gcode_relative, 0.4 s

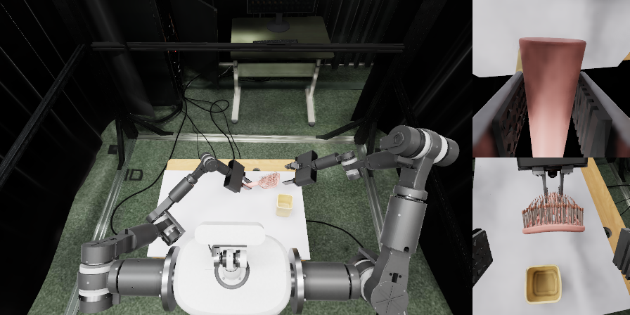R 479 -219 325, 12 70 -70, 98 -18 0, 79. L 513 -50 164, -8 -69 -72, 99 -15 3, 27. Camera -169 -39 1387, 57 4 -82, 3 -100 -3

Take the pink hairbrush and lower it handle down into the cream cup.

T1 G91 G1 X2.0 Y11.2 Z-12.8 A0.0 B-0.4 C0.3 S80.0
T2 G91 G1 X0.0 Y0.0 Z0.0 A0.0 B0.0 C0.0 S0.1
